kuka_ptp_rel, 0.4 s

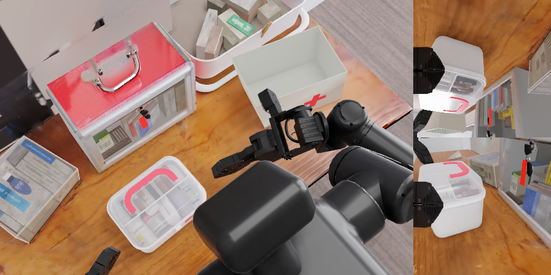R joints 31 -38 -15 -126 -131 50 -35, 291 -131 143, 32 76 -57, -22 -52 -83, 0. L joints 53 56 26 -128 128 39 13, 283 186 145, 38 -74 -56, 25 -50 83, 0. Camera -32 158 1305, 32 -25 -91, -62 -79 0

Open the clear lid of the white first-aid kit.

R: PTP_REL {A1 -6.70, A2 1.80, A3 7.56, A4 2.19, A5 2.68, A6 -2.79, A7 -1.98}
L: PTP_REL {A1 -8.74, A2 2.79, A3 -11.23, A4 0.52, A5 -0.41, A6 -5.91, A7 1.95}
